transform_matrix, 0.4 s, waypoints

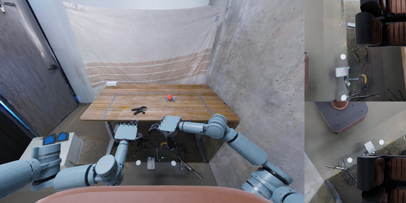R 417 -75 150, -19 -28 -94, -83 -47 31, 144, tips -79 -42 124, -125 -203 92, -100 -217 86, -14 -82 61, 5 -92 53. L 456 114 114, 0 -1 -100, 93 36 -1, 147, tips -81 47 121, -118 211 86, -93 223 81, -12 83 62, 8 92 54. Base. Camera 55 1 686, 81 0 -58, 0 -100 0
right matrix: 0.529 -0.826 -0.194 0.417 -0.837 -0.472 -0.276 -0.075 0.136 0.308 -0.942 0.150; gripper: 0.144; thumb: -0.079 -0.042 0.124; index: -0.125 -0.203 0.092; middle: -0.100 -0.217 0.086; ring: -0.014 -0.082 0.061; little: 0.005 -0.092 0.053
left matrix: -0.358 0.934 -0.004 0.456 0.934 0.358 -0.006 0.114 -0.005 -0.006 -1.000 0.114; gripper: 0.147; thumb: -0.081 0.047 0.121; index: -0.118 0.211 0.086; middle: -0.093 0.223 0.081; ring: -0.012 0.083 0.062; little: 0.008 0.092 0.054
base: 0.000 0.000 0.000

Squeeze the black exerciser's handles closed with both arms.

right matrix: 0.530 -0.826 -0.193 0.417 -0.837 -0.473 -0.276 -0.075 0.136 0.308 -0.942 0.150; gripper: 0.145; thumb: -0.079 -0.043 0.124; index: -0.125 -0.204 0.091; middle: -0.101 -0.217 0.086; ring: -0.014 -0.082 0.062
left matrix: -0.359 0.933 -0.004 0.456 0.933 0.359 -0.006 0.114 -0.004 -0.006 -1.000 0.114; index: -0.118 0.210 0.087; ring: -0.012 0.082 0.061; little: 0.008 0.091 0.053
base: 0.019 -0.003 0.014
